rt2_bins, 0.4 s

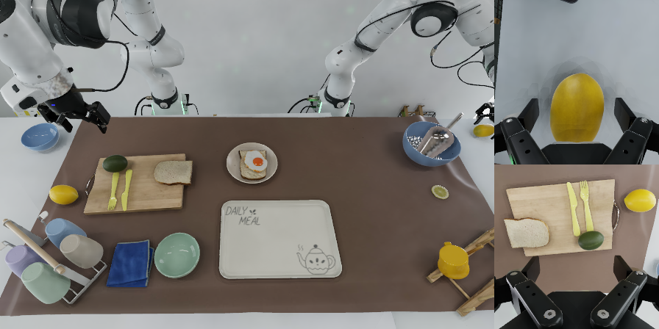R 532 -467 333, -13 -3 -99, -3 -100 4, 88. L 262 981 19, 1 0 -100, 96 30 1, 88. Camera 1065 -56 889, -59 2 -80, 2 100 1

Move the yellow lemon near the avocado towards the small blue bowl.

0 128 128 128 128 128 128 0 128 128 128 128 128 128 12
